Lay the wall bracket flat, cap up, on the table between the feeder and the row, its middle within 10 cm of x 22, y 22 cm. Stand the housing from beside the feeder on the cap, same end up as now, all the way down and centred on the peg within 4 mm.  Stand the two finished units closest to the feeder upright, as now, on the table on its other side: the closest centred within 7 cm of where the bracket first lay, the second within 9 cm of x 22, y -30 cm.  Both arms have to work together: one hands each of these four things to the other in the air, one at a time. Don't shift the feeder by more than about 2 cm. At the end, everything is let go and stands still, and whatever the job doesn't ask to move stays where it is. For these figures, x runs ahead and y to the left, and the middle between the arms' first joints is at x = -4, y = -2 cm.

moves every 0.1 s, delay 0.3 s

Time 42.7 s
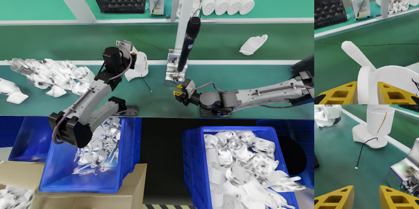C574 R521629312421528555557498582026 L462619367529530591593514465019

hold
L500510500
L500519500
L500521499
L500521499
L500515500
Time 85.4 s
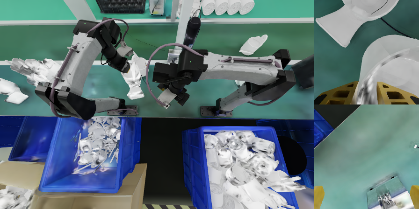C574 R513628299489599497420493560093 L456623340514598512585494447018

R463490487503477503500 L538513489497509504490
R463491486503477503500 L537514489497508505490
R468496486503477501500 L534514491498507506490
R474500487502479500500 L529512493499504506490
R480502488502481500500 L524510496500503505490
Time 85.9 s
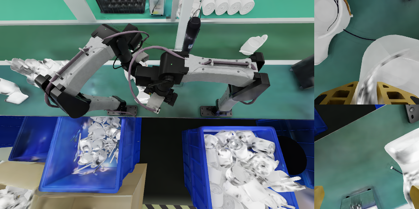C574 R498626295488599496409490539093 L474625334517598509572494431018

R487499490502486501500 L516506501500501504490
R495500492501490500500 L514504502501500504490
R499502493501493499500 L515503503501501504490
R501505494501495499500 L516502503502501503490
R503507494500496498500 L516501504
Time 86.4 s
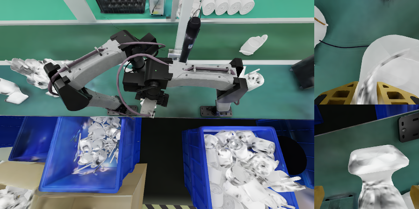C574 R490628291490599495403491521093 L484629330514599507566496425018

R504508493500496497500 L515499505502501501490
R502505493500496499500 L515499505502501502490
R502505494500496499500 L515499505502501502490
R503505493500496499500 L515500505502501502490
R501502494500496500500 L512499506
